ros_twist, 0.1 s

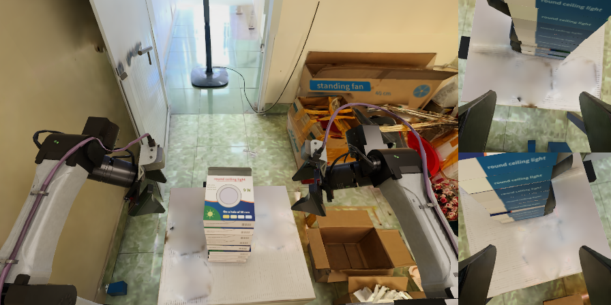R 272 -169 303, 17 85 -50, 98 -20 -1, 86. L 268 174 304, 9 -81 -58, -99 -13 2, 87. Camera -60 16 835, 66 -2 -75, -1 -100 2

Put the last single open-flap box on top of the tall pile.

right_twist: {linear: {x: 0.000, y: 0.000, z: 0.000}, angular: {x: 0.00, y: 0.00, z: 0.00}}
right_gripper: {position: 0.087}
left_twist: {linear: {x: -0.001, y: 0.000, z: -0.004}, angular: {x: 0.00, y: 0.00, z: 0.00}}
left_gripper: {position: 0.087}
